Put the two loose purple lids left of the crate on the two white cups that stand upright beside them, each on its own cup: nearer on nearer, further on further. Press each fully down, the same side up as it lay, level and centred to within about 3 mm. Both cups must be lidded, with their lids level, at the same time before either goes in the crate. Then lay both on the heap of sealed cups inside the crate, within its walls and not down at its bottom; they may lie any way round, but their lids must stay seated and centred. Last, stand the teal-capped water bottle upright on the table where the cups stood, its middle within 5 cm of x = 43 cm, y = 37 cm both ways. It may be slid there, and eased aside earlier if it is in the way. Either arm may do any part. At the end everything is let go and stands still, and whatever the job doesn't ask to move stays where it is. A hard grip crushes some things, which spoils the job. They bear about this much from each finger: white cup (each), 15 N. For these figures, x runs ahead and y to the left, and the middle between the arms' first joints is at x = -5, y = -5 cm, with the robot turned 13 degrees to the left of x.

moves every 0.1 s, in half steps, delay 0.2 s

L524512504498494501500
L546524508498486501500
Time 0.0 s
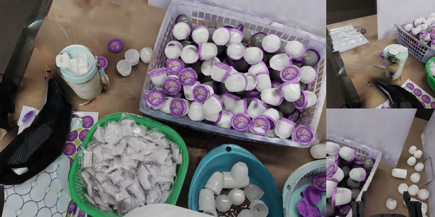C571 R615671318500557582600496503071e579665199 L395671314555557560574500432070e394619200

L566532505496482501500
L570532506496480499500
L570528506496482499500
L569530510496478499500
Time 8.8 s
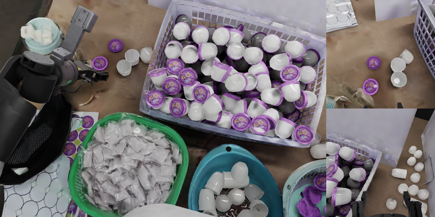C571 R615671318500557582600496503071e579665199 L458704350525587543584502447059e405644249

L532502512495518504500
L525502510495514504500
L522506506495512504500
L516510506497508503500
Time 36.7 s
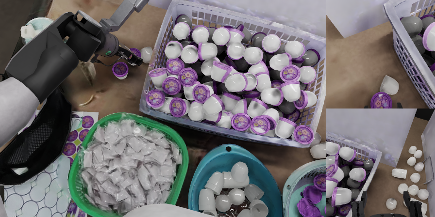C571 R615671318500557582600496503071e579665199 L480712364529590531575499433057e417635278

L498508507
L501510504
L501512504
L500510506
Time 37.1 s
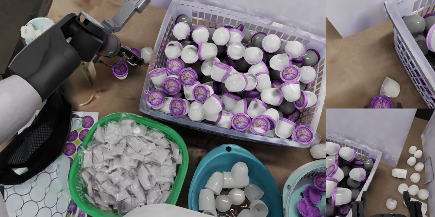C571 R615671318500557582600496503071e579665199 L480714365529590532575499433057e418634279

L499508504
L499504504499500502495
L497502503499500502495e500490508
L497500503501500502490e498490507
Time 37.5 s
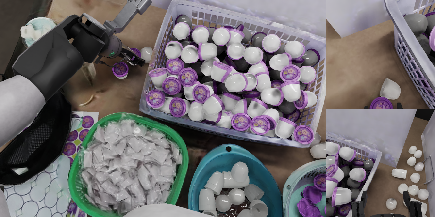C571 R615671318500557582600496503071e579665199 L481715366528591531575499434056e419634280

L493500504501500502490
L492498502501500502490
L496498501500500500490
L496500501500498500490
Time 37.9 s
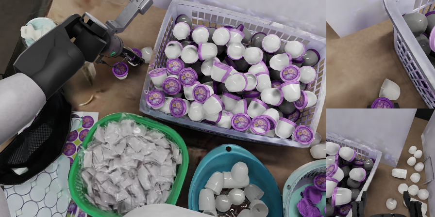C571 R615671318500557582600496503071e579665199 L481715366528591531574500433045e419633281

L500500500500500500495
L502500499500500500495
L502500499500500500495
L500500500500500500505
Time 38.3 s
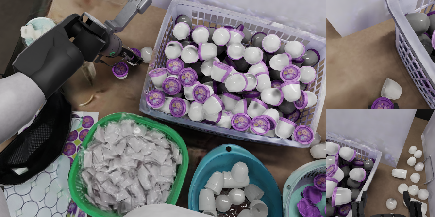C571 R615671318500557582600496503071e579665199 L480715366528591531575500433043e418633281

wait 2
L502476499
L502452499
L513420503502504499500
L525404499502506499500
L532392495502508499500
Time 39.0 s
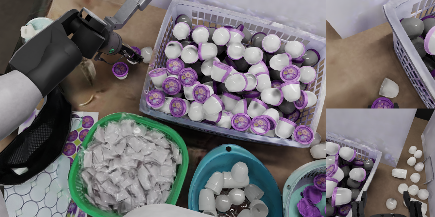C571 R615671318500557582600496503071e579665199 L481710365528591530574499433043e417632281

L531390494502508499500
L527390493502508499500
L525390491502506499500e482432524
L524390489504506499500
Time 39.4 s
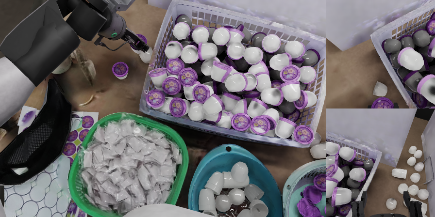C571 R615671318500557582600496503071e579665199 L487687363530591528570499429043e415624284

L518390491505508503500
L534404480503512503500e494408522
L545420473505512503500
L540454479504510501500
